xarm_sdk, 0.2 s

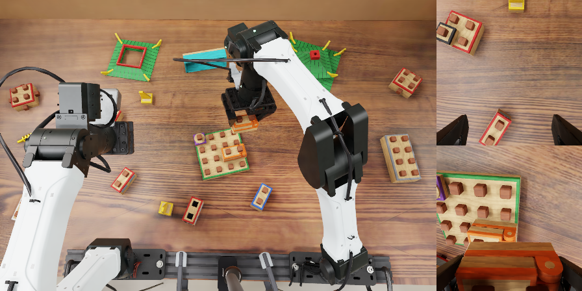R 341 -38 119, -21 9 -97, 25 -96 -15, 63. L 267 251 186, 46 0 -89, 2 -100 1, 61. Camera -7 14 837, 36 2 -93, 2 -100 -1
right.set_servo_cartesian([340.9, -37.7, 118.9, -171.4, 10.3, 16.5])
right.set_gripper_position(564)
left.set_servo_cartesian([267.1, 250.8, 185.5, 179.7, -27.3, 1.3])
left.set_gripper_position(548)

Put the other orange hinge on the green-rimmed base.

right.set_servo_cartesian([337.2, -17.2, 105.2, -170.2, 11.0, 16.8])
right.set_gripper_position(210)
left.set_servo_cartesian([267.1, 250.6, 185.6, 179.7, -27.2, 1.3])
left.set_gripper_position(552)
